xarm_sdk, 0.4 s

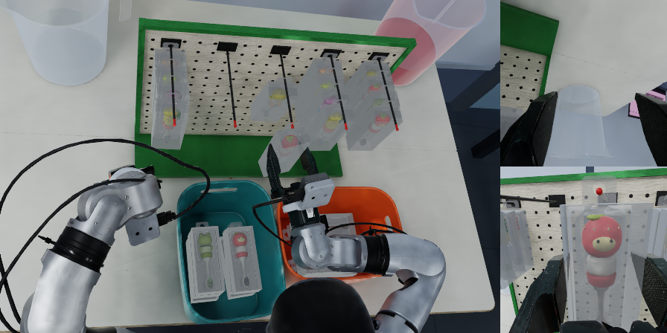R 348 -38 286, 96 22 20, 22 -97 1, 49. L 308 229 214, 43 17 -89, -36 93 1, 60. Camera 8 211 978, 39 -24 -89, -7 -97 23
right.set_servo_cartesian([347.5, -37.8, 286.1, 3.5, -78.6, -170.6])
right.set_gripper_position(501)
left.set_servo_cartesian([307.6, 229.2, 213.7, 179.5, 27.7, -159.0])
left.set_gripper_position(623)

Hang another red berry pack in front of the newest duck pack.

right.set_servo_cartesian([383.7, -35.4, 283.9, 1.2, -80.1, -173.1])
right.set_gripper_position(81)
left.set_servo_cartesian([307.9, 229.1, 213.9, 179.5, 27.8, -159.0])
left.set_gripper_position(614)
